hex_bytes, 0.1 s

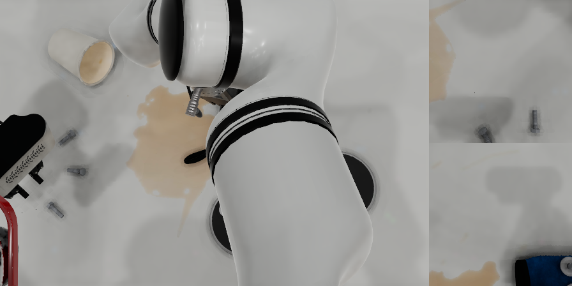R -100 827 458, 8 97 22, 94 0 -35, 13. L -385 821 359, 0 100 0, -68 0 -74, 20. Camera 871, -14 89 43, 99 15 0

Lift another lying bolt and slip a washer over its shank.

8157FA7EB80380B7FFC4F808801805800800800ADA
